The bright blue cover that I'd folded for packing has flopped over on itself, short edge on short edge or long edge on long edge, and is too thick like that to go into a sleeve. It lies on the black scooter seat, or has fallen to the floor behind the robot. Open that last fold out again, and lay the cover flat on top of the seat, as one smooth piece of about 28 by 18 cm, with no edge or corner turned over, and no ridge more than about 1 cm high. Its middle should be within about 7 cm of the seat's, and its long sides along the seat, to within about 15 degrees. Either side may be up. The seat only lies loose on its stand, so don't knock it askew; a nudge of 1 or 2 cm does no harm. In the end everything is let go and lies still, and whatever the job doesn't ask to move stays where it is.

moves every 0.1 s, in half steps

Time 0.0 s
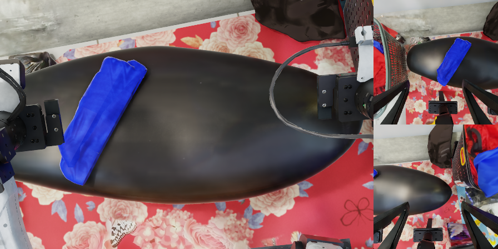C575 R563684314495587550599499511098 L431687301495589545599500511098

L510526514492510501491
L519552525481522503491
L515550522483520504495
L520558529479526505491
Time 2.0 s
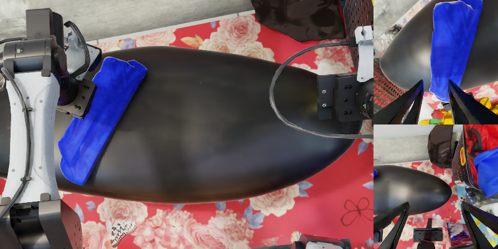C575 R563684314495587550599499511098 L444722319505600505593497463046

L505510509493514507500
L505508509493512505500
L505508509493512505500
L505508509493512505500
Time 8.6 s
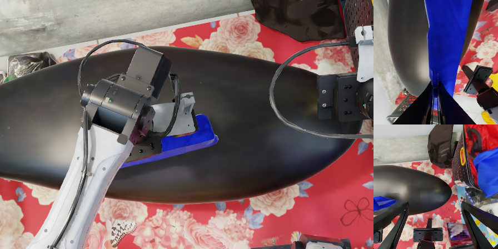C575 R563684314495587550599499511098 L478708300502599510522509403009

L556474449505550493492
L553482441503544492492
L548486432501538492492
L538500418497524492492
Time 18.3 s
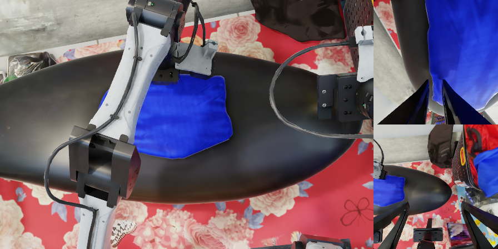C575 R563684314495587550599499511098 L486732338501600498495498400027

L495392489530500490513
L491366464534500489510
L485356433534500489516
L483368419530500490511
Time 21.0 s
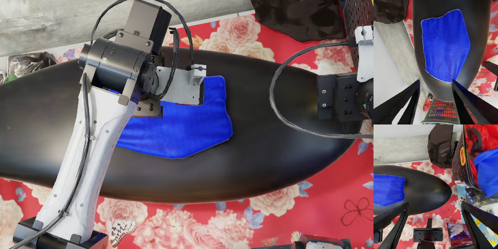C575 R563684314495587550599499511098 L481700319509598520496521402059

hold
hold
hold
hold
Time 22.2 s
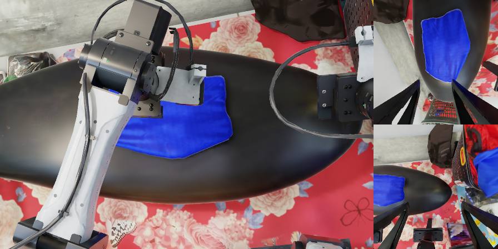C575 R563684314495587550599499511098 L481700319509598520496521402059

done
